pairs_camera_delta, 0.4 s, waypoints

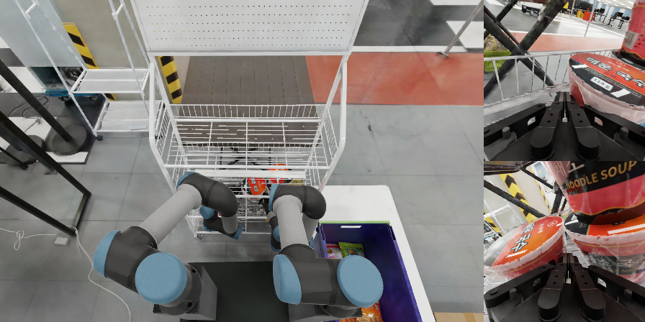R 136 192 1512, -21 -60 77, 94 9 33, 1. L -3 152 1539, 63 -38 68, 77 38 -51, 1. Camera 1817, -1 -54 -84

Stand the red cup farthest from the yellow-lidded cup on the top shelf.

R: position x=-20 y=+4 z=-22 rotation rx=+1.0 ry=+1.4 rz=-2.5 grip=-1 | L: position x=-14 y=+14 z=-18 rotation rx=+0.6 ry=+2.2 rz=-1.8 grip=-1
